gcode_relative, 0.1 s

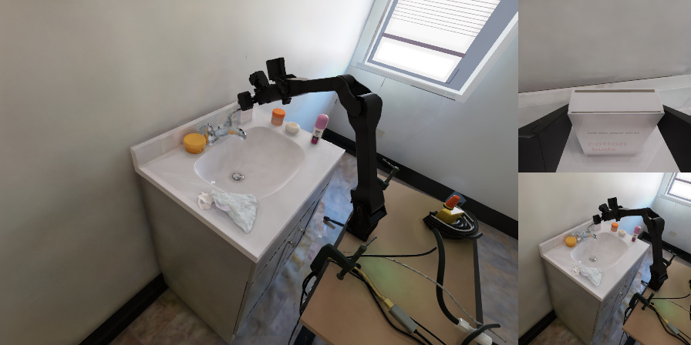R 578 -163 96, 83 -12 -55, -14 -99 0, 67. Camera 70 576 519, 35 -66 -66, -80 -57 15

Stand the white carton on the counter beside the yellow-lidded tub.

G91 G1 X0.2 Y-0.1 Z1.5 A0.0 B0.0 C0.0 S64.0
